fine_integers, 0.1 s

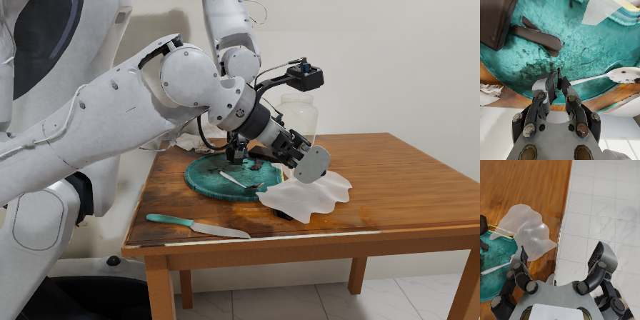R 450 -246 161, 80 12 -59, 15 -99 0, 121. L 360 48 42, -1 0 -100, 15 -99 0, 8. Camera 282 -727 364, 10 92 -38, 99 -11 0
44990,-24598,16125,-27384,-2003,-13844,12060,35969,4818,4246,-31290,-2430,85,840

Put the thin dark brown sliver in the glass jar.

44990,-24598,16125,-27384,-2003,-13844,12060,37150,5408,8010,-31347,-1894,-41,384
